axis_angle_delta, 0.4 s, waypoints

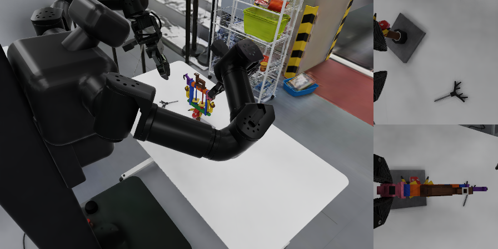R 468 -57 251, -4 50 -86, 100 8 0, 18. L 413 189 236, 24 -28 -93, 70 72 -3, 30. Camera -163 -689 924, 45 57 -69, 79 -61 1

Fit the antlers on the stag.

right position: 0.0 0.0 0.0; rotation: 0.25 0.61 0.75 0.1; gripper: 0.0
left position: 2.2 7.9 -15.3; rotation: 0.17 0.18 0.97 24.4; gripper: 3.0
